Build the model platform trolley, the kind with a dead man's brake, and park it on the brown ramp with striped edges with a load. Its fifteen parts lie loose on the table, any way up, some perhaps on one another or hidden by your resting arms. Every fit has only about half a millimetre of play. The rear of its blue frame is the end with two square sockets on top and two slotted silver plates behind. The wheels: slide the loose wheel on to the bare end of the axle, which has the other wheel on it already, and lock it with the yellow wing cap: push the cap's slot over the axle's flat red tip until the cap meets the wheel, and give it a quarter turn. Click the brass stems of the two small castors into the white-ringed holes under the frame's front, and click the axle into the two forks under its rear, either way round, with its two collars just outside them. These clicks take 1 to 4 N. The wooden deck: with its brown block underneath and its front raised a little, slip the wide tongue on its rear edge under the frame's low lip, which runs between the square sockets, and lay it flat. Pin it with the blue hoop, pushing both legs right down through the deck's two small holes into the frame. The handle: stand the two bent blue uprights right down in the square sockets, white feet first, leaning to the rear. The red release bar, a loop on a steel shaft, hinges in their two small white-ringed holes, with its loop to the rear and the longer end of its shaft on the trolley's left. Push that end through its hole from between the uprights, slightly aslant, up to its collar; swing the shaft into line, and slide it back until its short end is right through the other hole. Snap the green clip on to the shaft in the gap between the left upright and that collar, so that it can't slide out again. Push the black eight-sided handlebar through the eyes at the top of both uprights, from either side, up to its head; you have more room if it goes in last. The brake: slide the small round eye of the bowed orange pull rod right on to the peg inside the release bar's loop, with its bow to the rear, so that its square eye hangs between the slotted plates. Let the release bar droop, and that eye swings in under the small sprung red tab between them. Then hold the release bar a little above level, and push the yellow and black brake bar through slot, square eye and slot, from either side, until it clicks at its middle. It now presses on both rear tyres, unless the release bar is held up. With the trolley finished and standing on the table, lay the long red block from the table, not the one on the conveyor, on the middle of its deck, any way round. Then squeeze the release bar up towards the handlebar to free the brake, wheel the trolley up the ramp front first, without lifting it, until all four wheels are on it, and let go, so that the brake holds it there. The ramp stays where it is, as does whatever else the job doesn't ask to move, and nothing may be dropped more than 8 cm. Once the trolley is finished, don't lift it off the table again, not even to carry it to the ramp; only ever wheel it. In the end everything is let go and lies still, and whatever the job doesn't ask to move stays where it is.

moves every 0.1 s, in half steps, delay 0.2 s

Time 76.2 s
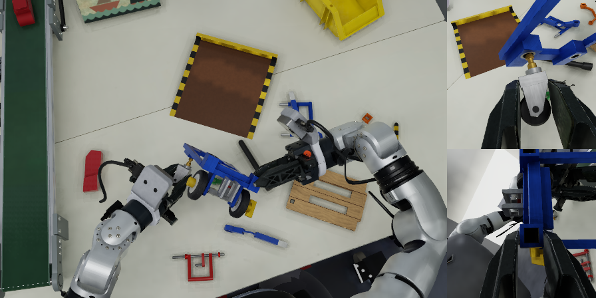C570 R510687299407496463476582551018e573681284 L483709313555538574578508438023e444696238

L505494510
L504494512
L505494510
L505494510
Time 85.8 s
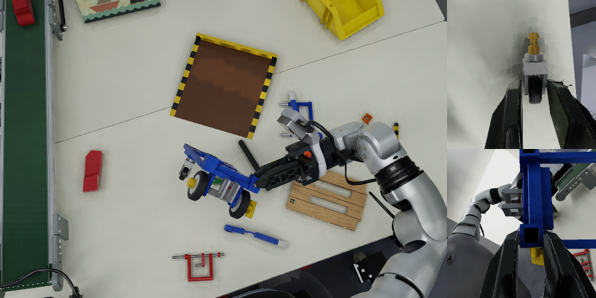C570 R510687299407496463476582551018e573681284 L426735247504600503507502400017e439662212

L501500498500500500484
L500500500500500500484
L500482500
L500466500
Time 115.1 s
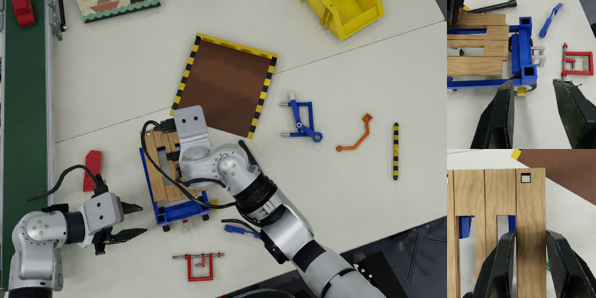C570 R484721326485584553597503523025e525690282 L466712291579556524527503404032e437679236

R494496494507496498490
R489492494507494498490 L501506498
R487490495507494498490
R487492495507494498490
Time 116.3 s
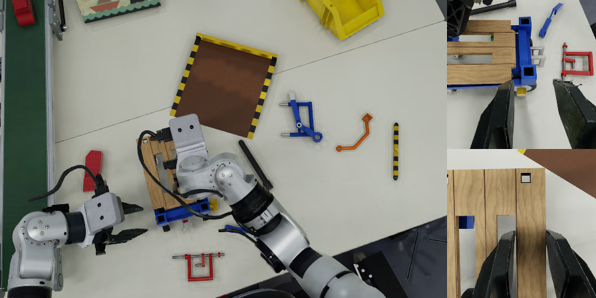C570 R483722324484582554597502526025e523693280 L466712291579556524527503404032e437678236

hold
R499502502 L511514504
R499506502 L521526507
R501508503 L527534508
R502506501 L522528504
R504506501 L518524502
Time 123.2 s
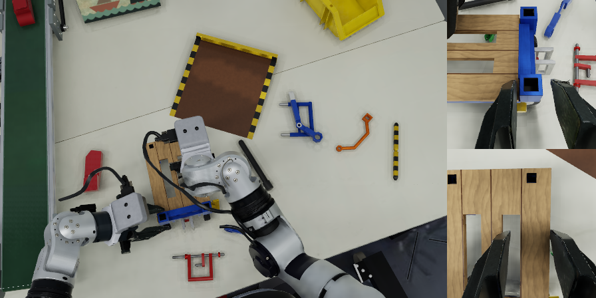C570 R484724321483587547597506524033e521693278 L474721293579556524528503404028e439682239

R504504499 L502494501
R505504498 L502496501
R504504499 L502496501
R504504499 L501496503
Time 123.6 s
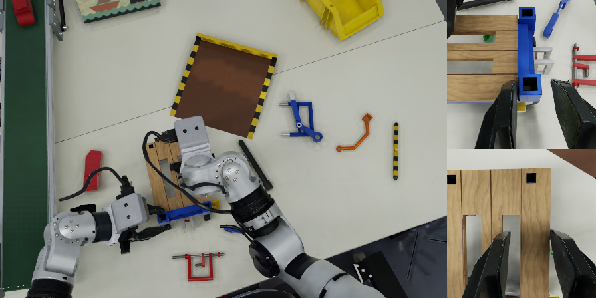C570 R484724321483587547597506524033e521693278 L474721293579556524527502404028e439682239

R504504499 L501496503
R504504499
R504504499
R504504499
R510486495 L486490497
R515470493498500499500 L470480494
R517452489 L458470492
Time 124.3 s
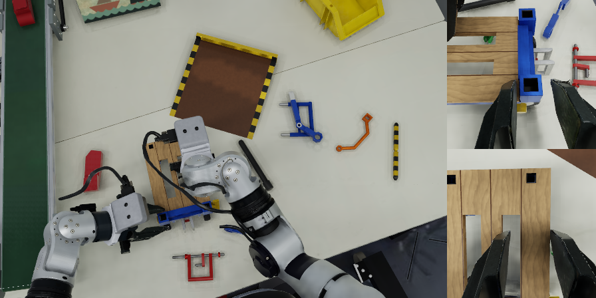C570 R485724321483587546597506524033e519692276 L474721293579556523526503404028e438682238

R510438489 L457468491
R537452515502518505493 L472478494
R571474544497536508493 L488490498
R574476556495542515500 L496496499
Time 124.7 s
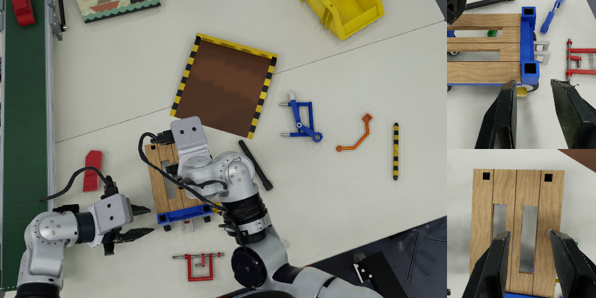C570 R484715318478587544596512524030e514689273 L467716292579556523526503404028e438680237

R562470554497538520500
R557472550497538520500
R550474545497538520500
R544470543498538523500
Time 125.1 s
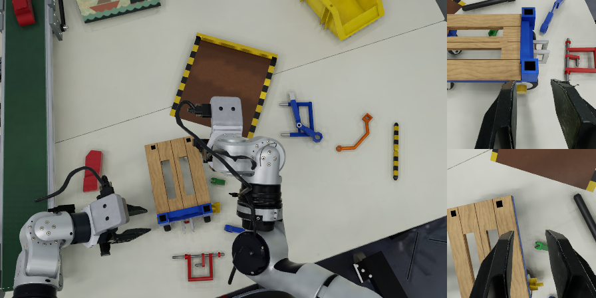C570 R496713327481587545597523498027e515686277 L467716292579556523526503404028e438680237

R542472543498538523500
R541472540498538523500e504472518
R539472539498538523500e503468516
R543482534495538520500
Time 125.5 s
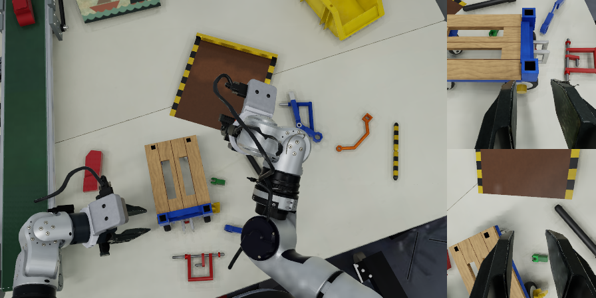C570 R503710334477586546589537474027e517684280 L467715292579556524527503404028e438680237

R545486533495540520500
R540482531495538520500
R535480532497538520500
R532482528497538520500
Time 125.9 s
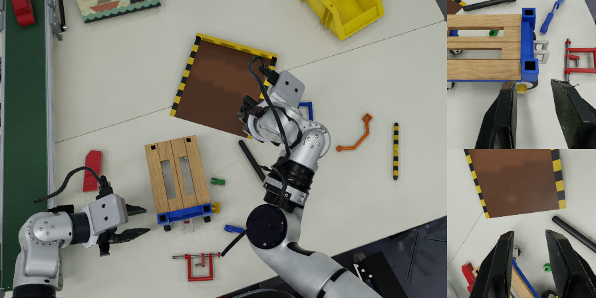C570 R510709339477585547574547451027e519681283 L467715292579556524527503404028e438680237

R530482528497538520500e501474509
R531482526497538520500e499472508
R536486525495538520500
R534492523495538520500 Le499490502
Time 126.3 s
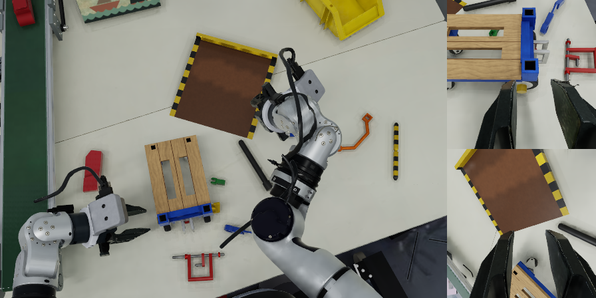C570 R515708344476584549553554434027e520680284 L467715292579556524527503404029e438679237

R530486523497538520500 Le499488504
R526484522497538520500
R528484523497538520500 L503506499
R526486522497538520500
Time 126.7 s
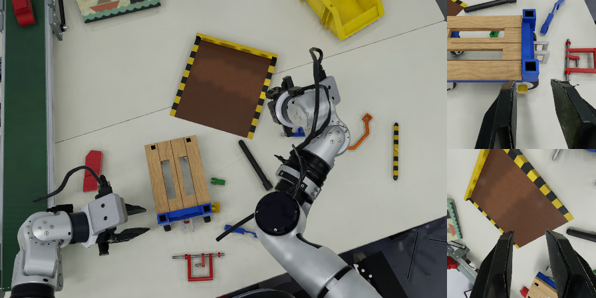C570 R521709347476583550527555421027e521678285 L467715291579556524526503404029e437678237

R524484521497536520500
R523484519496536522500e502476507
R523484519498536523500
R524490517497538520500
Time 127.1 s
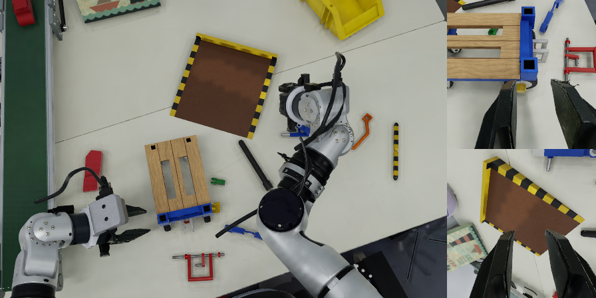C570 R525710350477582552502554416027e521677286 L467716291579556523527503404029e437678237

R524494517495538520500
R522490516497538520500
R520488516497536520500
R518488515498536523500
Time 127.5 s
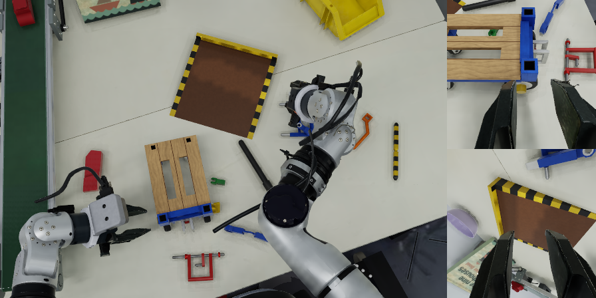C570 R529711352478581554473548416027e522675287 L467716291579556524527503404029e437678237

R516490514498536523500
R512490513498536523500
R513492511496536522500
R511494510496536522500
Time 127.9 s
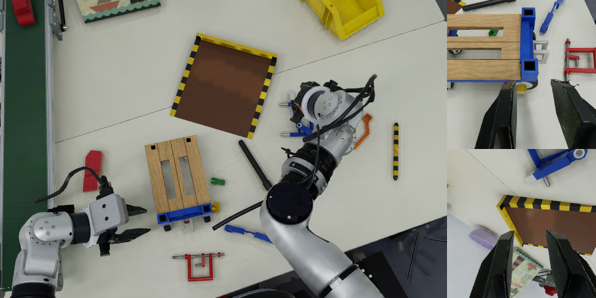C570 R534714354480581555444537426027e522673287 L467715291579556524527503404029e437678237

R510496508498536523500
R507496505499536521500
R505498504499536521500
R504500501498536523500
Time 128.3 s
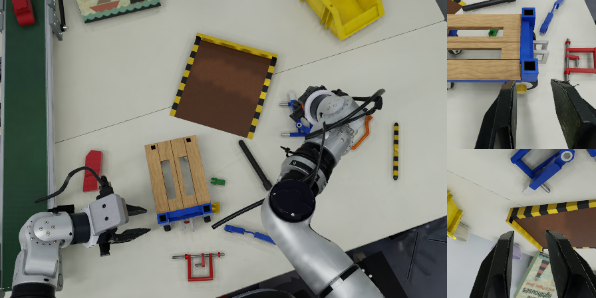C570 R536717354482581556426526438027e522672288 L467715291579556524527503404029e437678237

R502502501498536523500
R499502497499534521500
R496502499500528519500
R496498499501524515500
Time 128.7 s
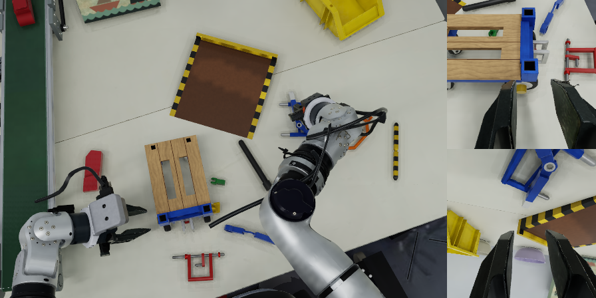C570 R538721352484581557409510460027e522671287 L467715291579556524527503404029e437678237

R496488505504512508500
R497486508504510506500
R495488507504510506500
R494488506504512508500 Le499490502
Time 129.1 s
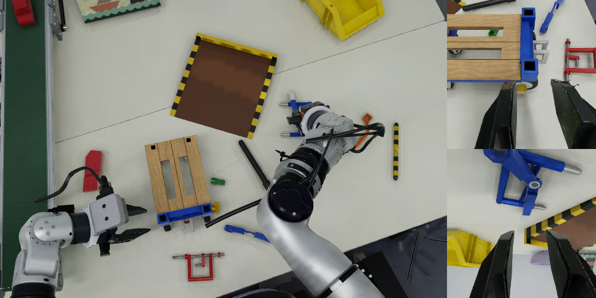C570 R538724350486581556404502472027e521671287 L467715291579556524527503404029e437678237

R494488506503512510500 Le499490502
R495488507504510508500
R497484509507506505500 L499504497
R499478515508500501500
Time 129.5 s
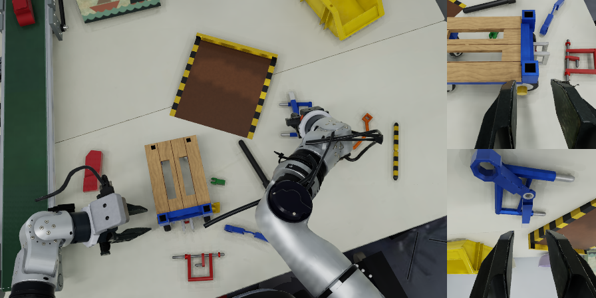C570 R537727349486582556402496481027e520671286 L467715291580556523526503403029e437677238

R497474516507496498500
R496474518507496498500
R498474516507496498500
R498474516507496498500
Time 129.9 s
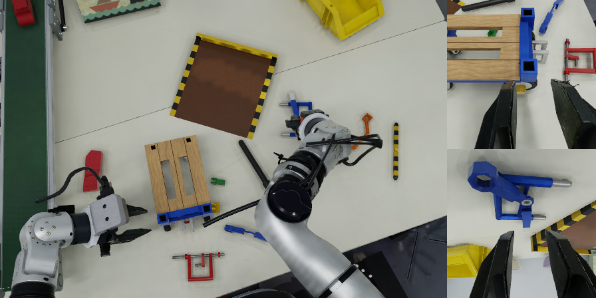C570 R538727348486582556402495483027e520671286 L467716291580556523526503404029e437677237

R500478513507496498500
R499486508
R501494504
hold
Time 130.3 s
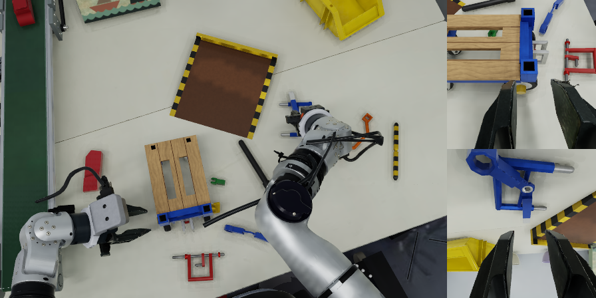C570 R538725350486580558402496482027e520670286 L467716291580556523526503404029e437677238

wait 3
R499524515
R497548527501500498500
R492554529
R486544522
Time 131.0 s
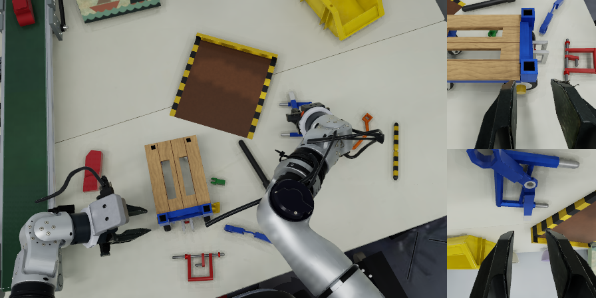C570 R538726352487580559402497482027e522671287 L467715291580556523526503404029e437677238

R486534516
R489532513
R489522507
R491514501
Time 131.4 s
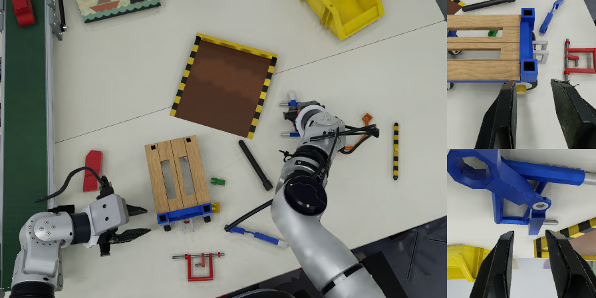C570 R538733356487580559402499481027e527676289 L467715291580556523526503404029e437677238

R493508495497500501473
R498508495497502501473
R498510495497502501487
R498508495497502501491
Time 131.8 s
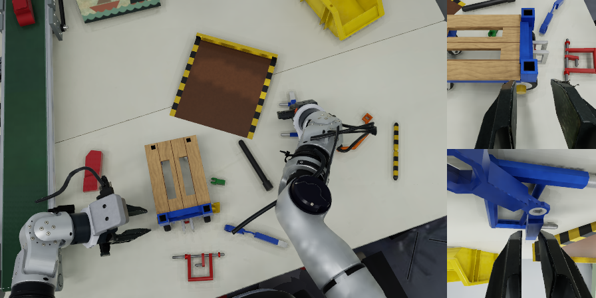C570 R537734357487579560402499480011e528677290 L467715291580556523526503404029e437677238

R498508495497500503491
R496508494497500503491
R498490495
R499472496
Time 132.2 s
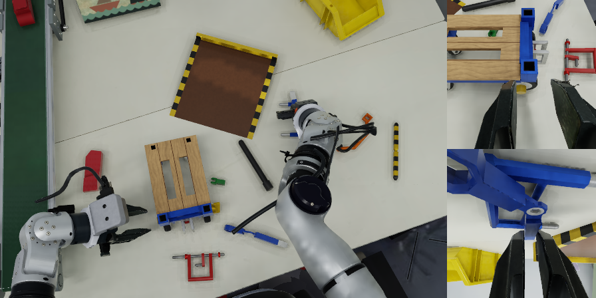C570 R537734357487579560402499481009e528677290 L467715291580556523526503404029e437677238

R499456496
R503444503
R505460504
R505478504
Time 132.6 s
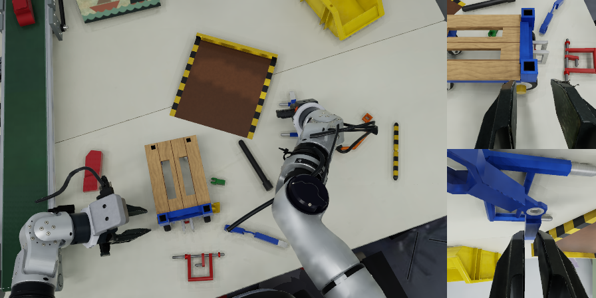C570 R536729356486580558402496482009e526674289 L467715291580556523526503404029e437677238

R502488505
R502488507
R502486507
R502486507
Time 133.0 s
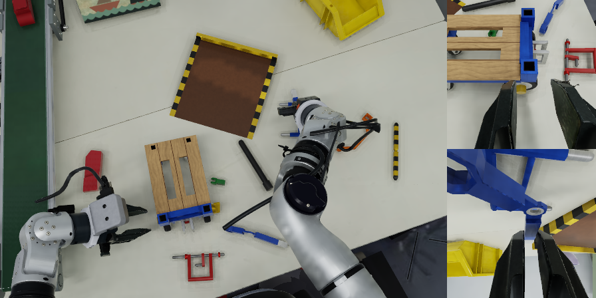C570 R537728356486581558402496482009e526672289 L467715291580556523526503404029e437677238

R500488506
R501494504
R501496503
hold
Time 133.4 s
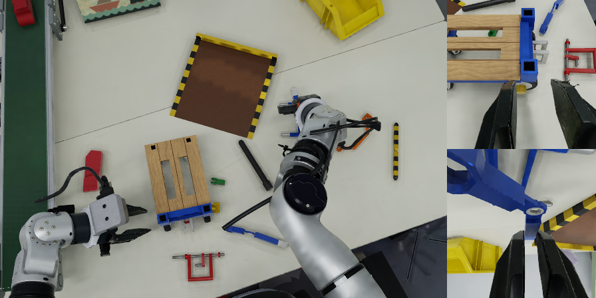C570 R537727356487580558402497482009e526672289 L467715291580556523526503404029e437677238

hold
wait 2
R528488506504504489491
R555476511509508476492
R564472512510508472492
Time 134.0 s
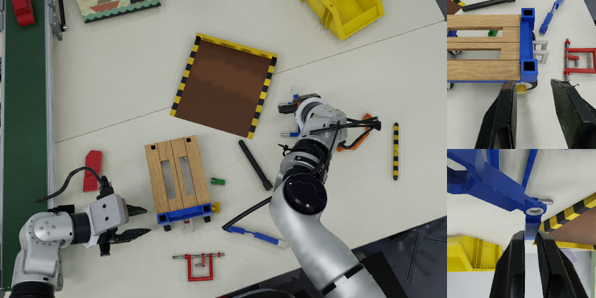C570 R537726357488580559402499481009e526672289 L467715291580556523526503404029e437677238

R571470515513508471492
R575468516513508471492
R571472515512508472492
R575474510511510470491
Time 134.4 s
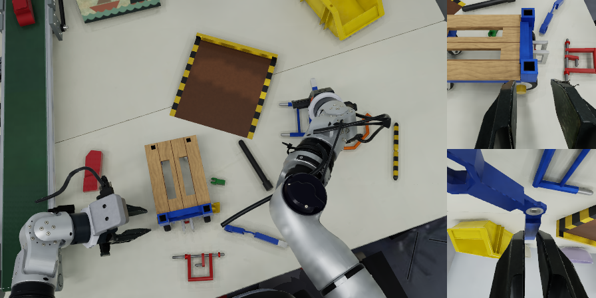C570 R548720360503576565402516486009e526672290 L467715291580556523526503404029e437677238

R579474511510512467492
R573474511509510469492
R576460508512510466492
R575444505514510460492
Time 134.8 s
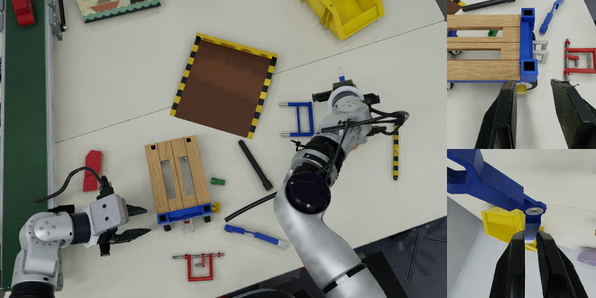C570 R562715362520569569406534494009e528672290 L467715291580556523526503404029e437677238

R586432503516512455492
R585432500514512454491
R587428501516512455491
R587424499517514453491
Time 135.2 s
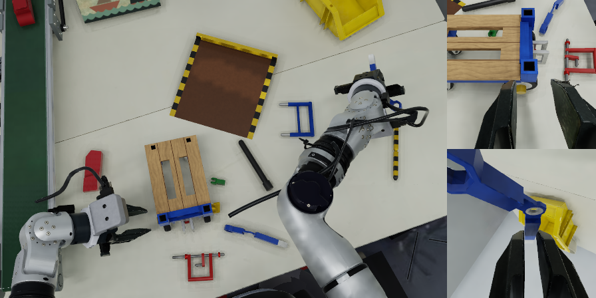C570 R574704363538556574416555502010e529673291 L467715291580556523526503404029e437677238

R575418497517512453491
R561414494517510453491
R553408489517510453491
R552406487515510452491
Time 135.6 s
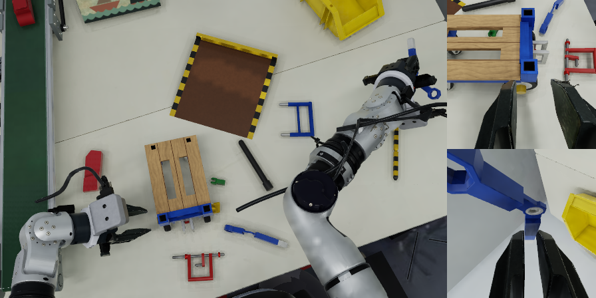C570 R586690363555535575434574514010e531674292 L467715291580556523526503404029e437677238

R550404486515512452491
R547404487515510452491
R533402484517508451491e516518502
R521402482517508451491e513520500
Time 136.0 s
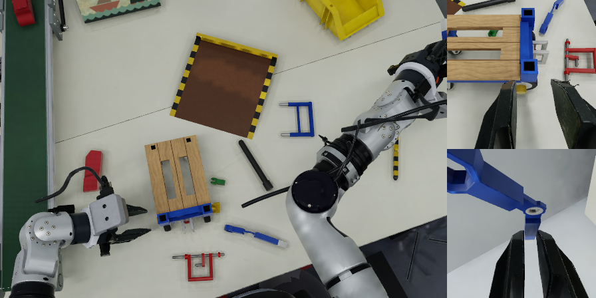C570 R593676362565515575453585524010e533674292 L467715291580556523526503404029e437677238

R507400481517506451491
R500398481517504453491
R501398479517506453491
R502400477517506451491
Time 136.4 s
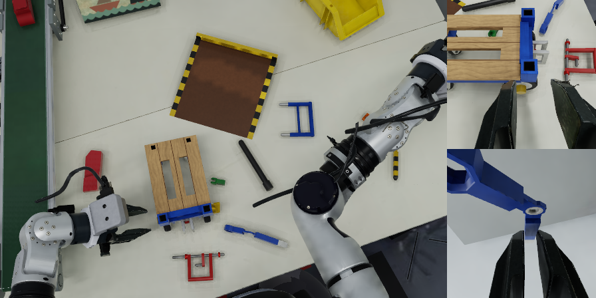C570 R596657360567486573482592535010e535676292 L467715291580556523526503404029e437677238

R487406478516506450491
R472414477516504450491
R462418476515502452491
R457420476513500452491
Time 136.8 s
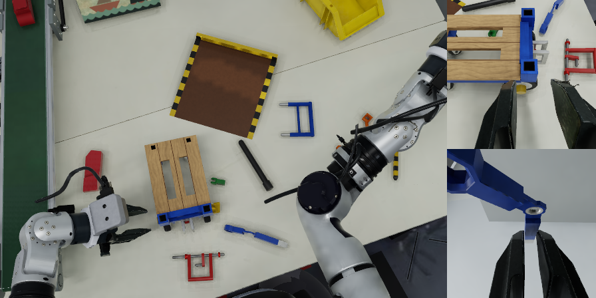C570 R594641356561460569509589544010e537677293 L467715291580556523526503404029e437677238

R456418476513500452491
R457420476513502452491
R447430475515500452491
R434444477513498452491
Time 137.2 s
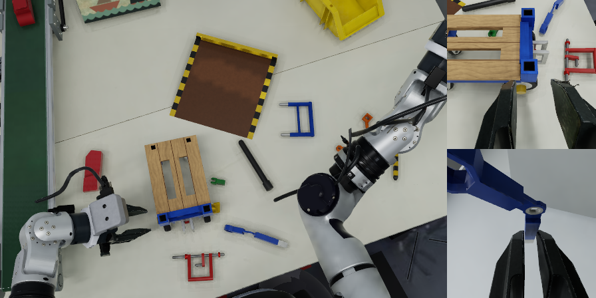C570 R585627353546440565532580551010e538679292 L467715291580556523526503404029e437677238

R428452476513498452491
R425452478513496452491
R425456478512496453491
R428458476512496453491
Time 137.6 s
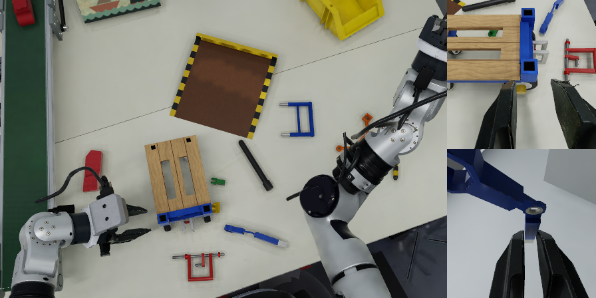C570 R572617350524425561551563558010e540680292 L467715291580556523526503404029e437677238

R454474481507498469491
R450486484506498470491
R438496482506496466491
R450498484506498472491
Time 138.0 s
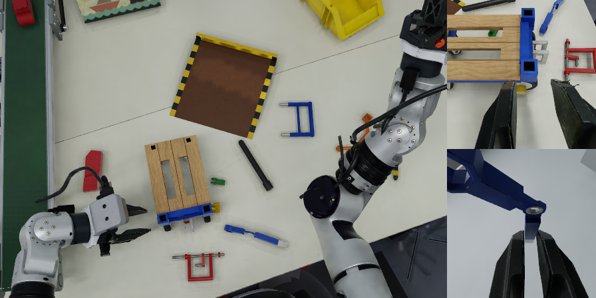C570 R562612348506419558561549562010e542680292 L467715291580556523526503404029e437677238

R447498483506496470491
R439496480508494467491
R452500485506496472491
R448502484506496472491
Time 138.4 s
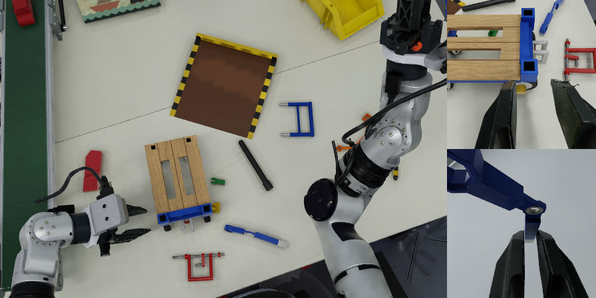C570 R548611345485418555567532567010e543682292 L467715291580556523526503404029e437677238

R442506484505494468491
R454506486504496472491e520508499
R452516485504494472491
R445526482503492469491
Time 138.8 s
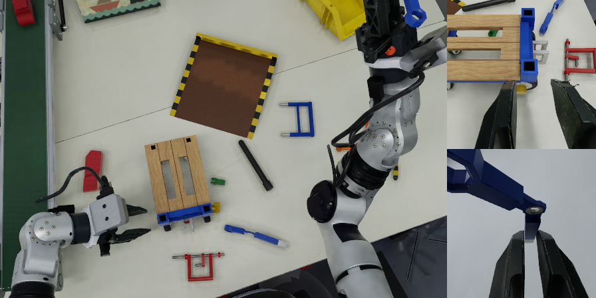C570 R537612343467421552569518570010e544683292 L467715291580556523526503404029e437677238

R454522481502492475491
R454520481505492474491
R447524481504490470491
R459522485502494475491
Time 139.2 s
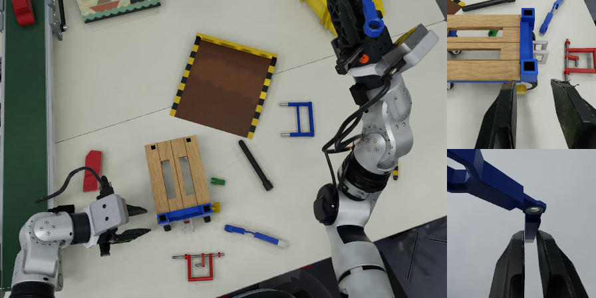C570 R528616341452427550567506574010e546684291 L467715291580556523526503404029e437677238

R459530485501492475491
R454538481502490471491
R465534485501492475491
R466536483501492475491
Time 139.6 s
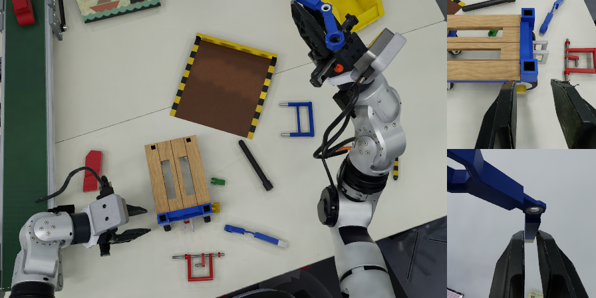C570 R515622337434439544560492579010e548685291 L467715291580556523526503404029e437677238

R464544483499492474491
R469542485500494477491
R468542482500492477491
R466544482499490472491
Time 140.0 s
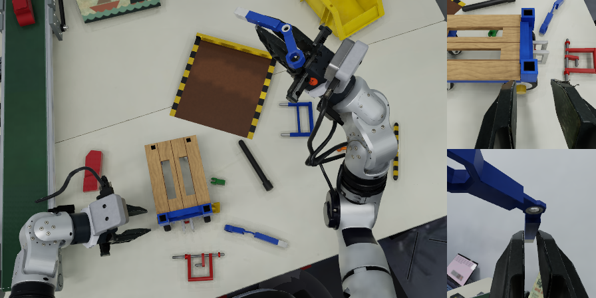C570 R506630334421453539552483584010e550686291 L467715291580556523526503404029e437677238

R471538485500492477491
R476546483498492476491
R478556479496490475491
R485550482495492477491
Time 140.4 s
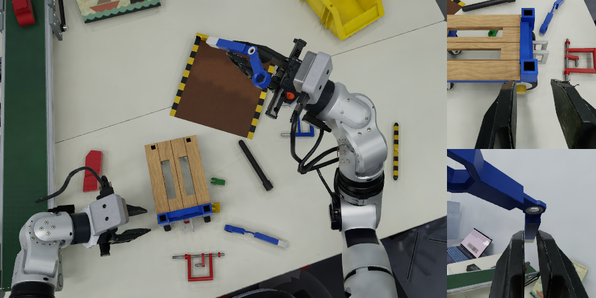C570 R498639331411468534542475587010e552687290 L467715291580556523526503404029e437677238

R486550480495492479491
R485554478495490477491
R488548481497490480491
R488548481495490477491
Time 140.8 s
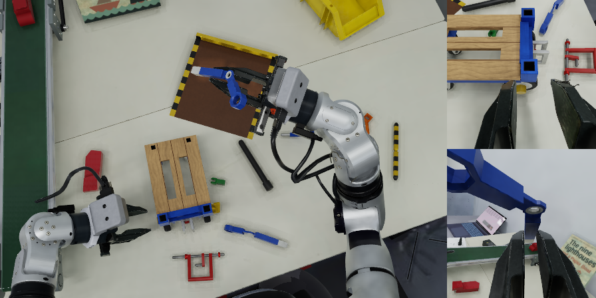C570 R492651326405487528530472591010e553687290 L467715291580556523526503404029e437677238

R488556479494490475491
R492550480495492479491
R497552478494492481491
R501554475493490478491
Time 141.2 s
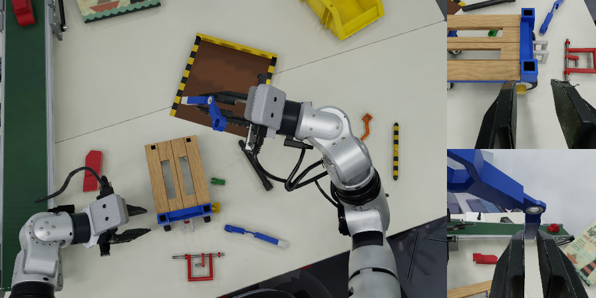C570 R489661322402503521519472594010e555688289 L467715291580556523526503404029e437677238

R506548477492492480491
R505550474492492480491
R504556472490490480491
R502548475492490482491
